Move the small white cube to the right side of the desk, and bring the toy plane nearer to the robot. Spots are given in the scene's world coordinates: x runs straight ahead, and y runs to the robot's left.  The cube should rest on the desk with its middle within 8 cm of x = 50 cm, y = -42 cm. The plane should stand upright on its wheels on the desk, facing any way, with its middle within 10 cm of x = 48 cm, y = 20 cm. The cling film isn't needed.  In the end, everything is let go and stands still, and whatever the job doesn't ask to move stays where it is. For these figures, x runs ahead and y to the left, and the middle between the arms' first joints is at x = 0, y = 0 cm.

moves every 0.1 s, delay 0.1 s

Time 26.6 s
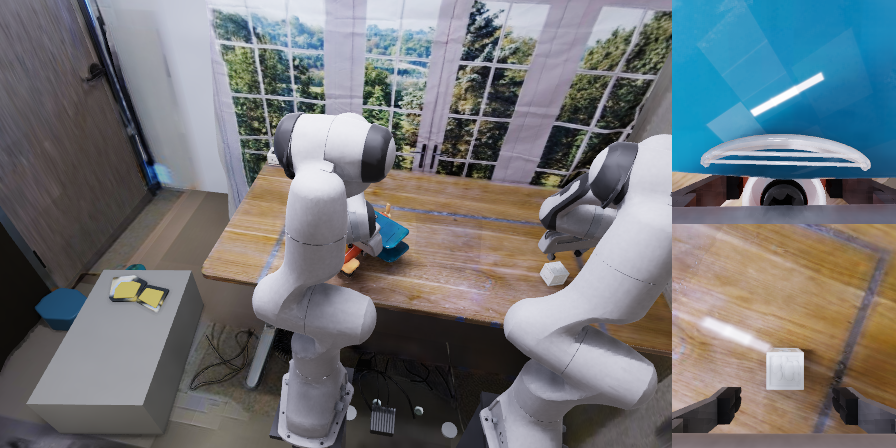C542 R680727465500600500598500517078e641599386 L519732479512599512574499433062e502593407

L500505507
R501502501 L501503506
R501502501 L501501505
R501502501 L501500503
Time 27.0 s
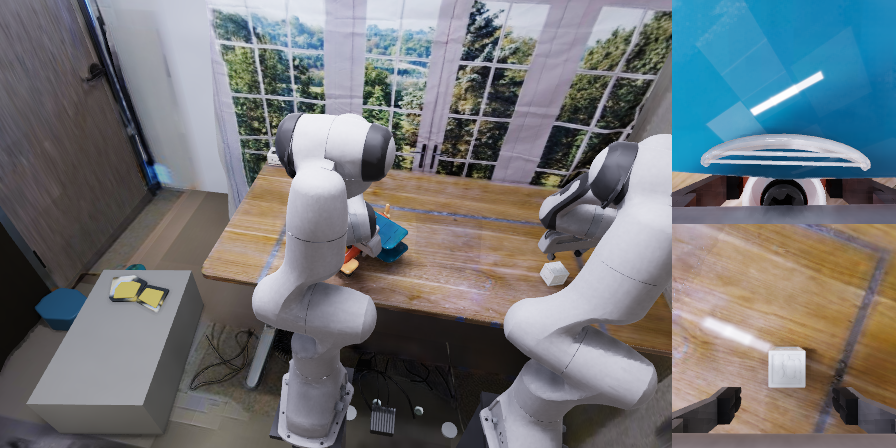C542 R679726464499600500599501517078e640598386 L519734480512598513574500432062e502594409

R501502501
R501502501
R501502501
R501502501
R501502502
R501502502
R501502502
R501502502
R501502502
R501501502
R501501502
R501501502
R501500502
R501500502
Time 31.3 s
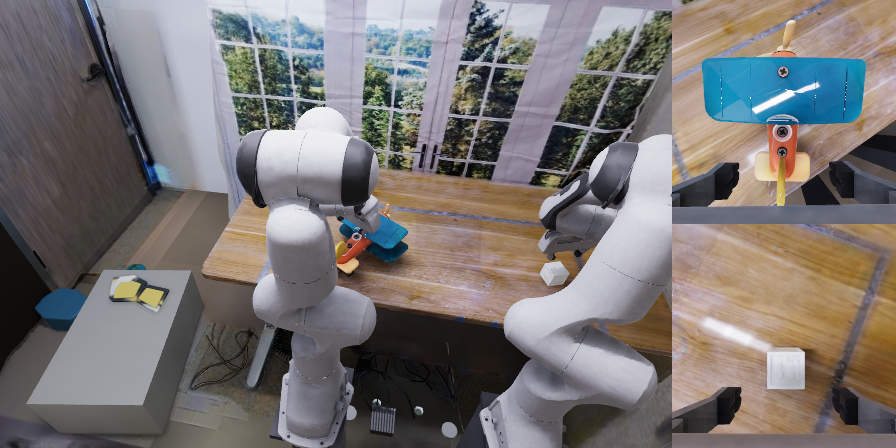C542 R680727465499600500599501517078e641599386 L515706476512599512573500432077e492585380

L500498502
L500499502
hold
hold
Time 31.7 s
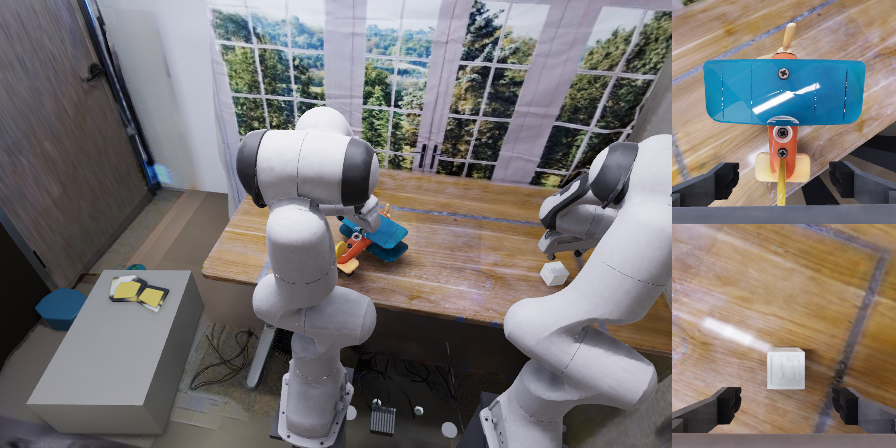C542 R680727465499600500599501517078e641599386 L515705477512599512574500432077e492585380

hold
hold
hold
hold
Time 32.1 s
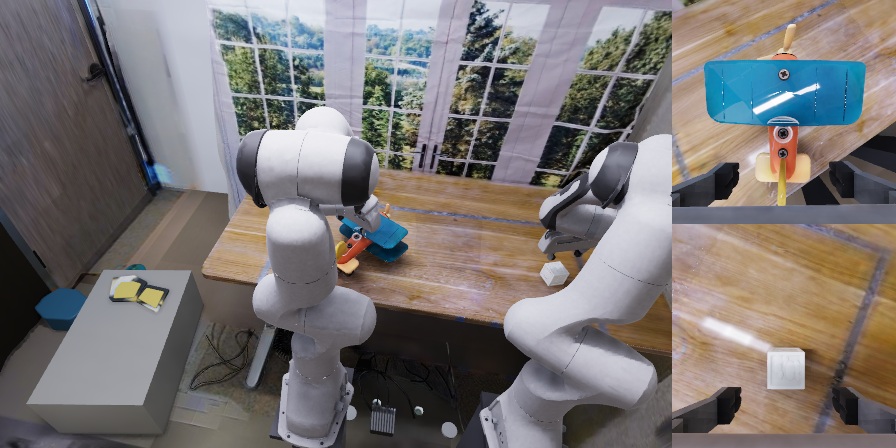C542 R680727465499600500598501517078e641599386 L515705477512599513574500432077e492585380

hold
hold
hold
hold
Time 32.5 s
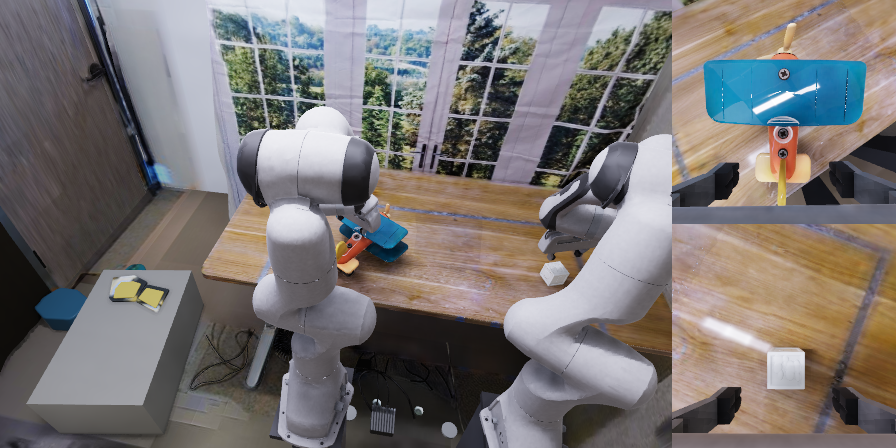C542 R680727465499600500598501517078e641599386 L515705477512599512574500432077e492585380

hold
hold
hold
hold
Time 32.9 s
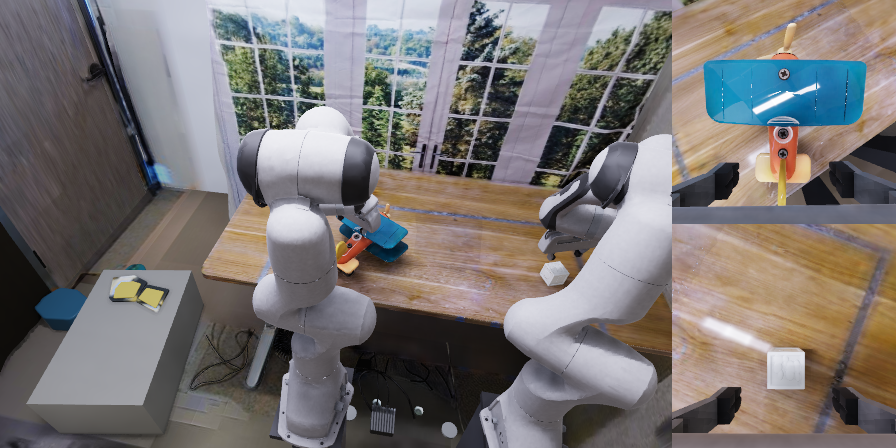C542 R680727465499600500598501517078e641599386 L515705477512599512574500432077e492585380

done
